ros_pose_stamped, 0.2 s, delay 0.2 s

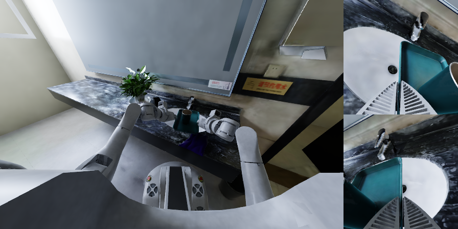R 338 -181 83, 81 9 -59, -21 -88 -42, 6. L 386 0 88, 64 -45 -63, -21 -88 42, 5. Base. Camera -230 24 569, 81 1 -58, 1 -100 0
right_pose: {position: {x: 0.3385, y: -0.1812, z: 0.0826}, orientation: {x: -0.869, y: 0.194, z: -0.431, w: 0.146}}
right_gripper: {position: 0.0055}
left_pose: {position: {x: 0.3860, y: 0.0004, z: 0.0877}, orientation: {x: 0.902, y: -0.019, z: 0.357, w: 0.242}}
left_gripper: {position: 0.0046}
base: {forward: 0.0000, left: 0.0000, turn_left: 0.000}

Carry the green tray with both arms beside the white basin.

right_pose: {position: {x: 0.3847, y: -0.1073, z: 0.0807}, orientation: {x: -0.882, y: 0.123, z: -0.418, w: 0.182}}
right_gripper: {position: 0.0000}
left_pose: {position: {x: 0.4030, y: 0.0795, z: 0.0853}, orientation: {x: 0.901, y: 0.055, z: 0.375, w: 0.210}}
left_gripper: {position: 0.0000}
base: {forward: 0.0000, left: 0.0003, turn_left: 0.000}
